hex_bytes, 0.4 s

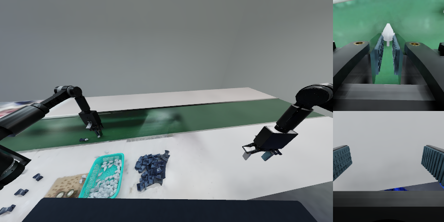R 445 467 272, -1 100 2, 100 1 -5, 84. L -524 537 512, -1 100 0, -100 -1 2, 12. Base. Camera 560, 0 54 84, 100 1 0

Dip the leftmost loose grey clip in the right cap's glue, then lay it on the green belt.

800800800800800800000800802849800800800E63800800800
